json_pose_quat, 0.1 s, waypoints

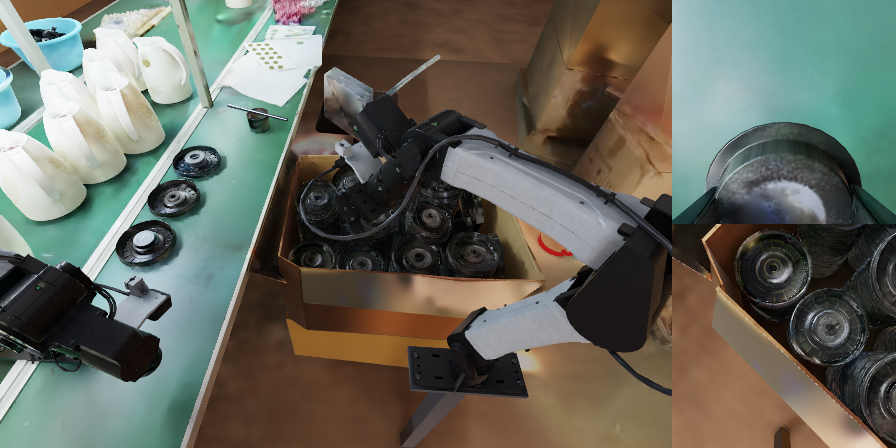R 215 -192 203, 34 32 -88, 69 -72 1, 98. L -44 173 88, 14 1 -99, -24 -97 -4, 47. Camera -230 -170 672, 65 4 -76, 6 -100 0
{"right": {"position": [0.215, -0.192, 0.203], "rotation": [0.087, -0.900, -0.364, -0.224], "gripper": 0.098}, "left": {"position": [-0.044, 0.173, 0.088], "rotation": [0.013, -0.990, 0.124, -0.069], "gripper": 0.047}}

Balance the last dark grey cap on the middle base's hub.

{"right": {"rotation": [0.086, -0.899, -0.365, -0.226]}, "left": {"position": [0.006, 0.184, 0.112], "rotation": [-0.006, -0.988, 0.140, -0.067], "gripper": 0.035}}
